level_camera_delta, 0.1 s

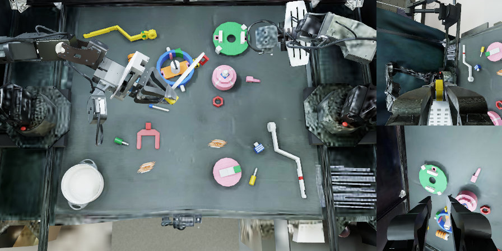R 251 771 435, -19 90 40, 13 42 -90, 21. L -36 615 211, 85 39 -36, -44 89 -7, 10. Camera 990, 0 97 24, 100 0 0

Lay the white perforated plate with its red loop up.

R482488498511480497499 L500500500500500500490
